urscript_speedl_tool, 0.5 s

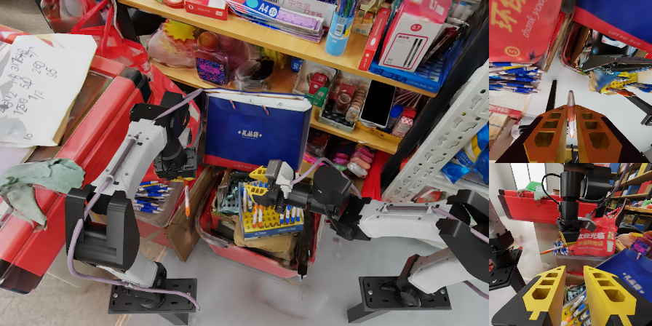R 18 758 372, -93 12 34, 33 -11 94, 24. L -148 817 418, 13 99 0, 99 -13 7, 8. Camera 959, 0 87 49, 100 0 0

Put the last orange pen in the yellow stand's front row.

speedl(in_tool([0.013, -0.005, 0.010, -0.04, 0.19, 0.04]), a=5) # right
rq_move(190) # right
speedl(in_tool([0.006, 0.061, -0.032, -0.12, -0.53, -1.71]), a=5) # left
rq_move(246) # left
